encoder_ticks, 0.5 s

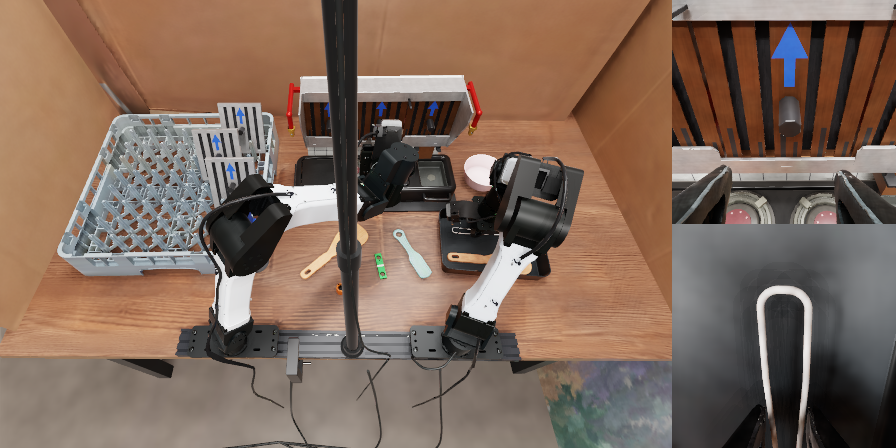R joints -20 110 65 -48 -3 -107, 300 -358 23, 0 4 -100, 100 -7 0, 17. L joints -54 109 75 15 -52 -14, 410 -85 248, 98 -2 -22, -2 -100 0, 48. Camera -196 12 880, 52 1 -86, 1 -100 -1
1816,3303,2787,1499,2012,833,17,1429,3290,2897,2221,1460,1886,48

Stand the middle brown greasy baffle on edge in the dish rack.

1807,3287,2833,1451,2020,831,30,1480,3386,3016,2218,1490,1902,48
